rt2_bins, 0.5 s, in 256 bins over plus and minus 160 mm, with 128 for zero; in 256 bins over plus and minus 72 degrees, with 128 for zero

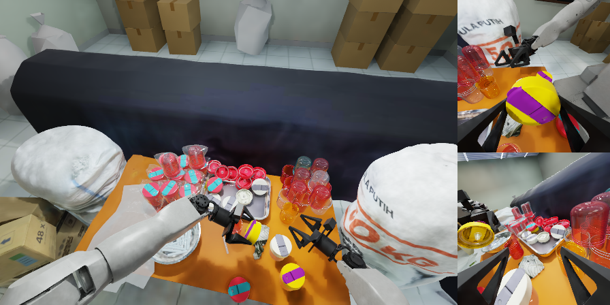R 478 -202 186, 72 70 -3, 65 -68 -34, 89. L 430 -17 225, -32 -89 -33, -95 31 7, 82. Base. Camera 158 60 965, 66 1 -75, 0 -100 0

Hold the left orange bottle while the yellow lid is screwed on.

0 137 80 88 105 113 121 1 130 132 127 154 120 122 138 128 128 128
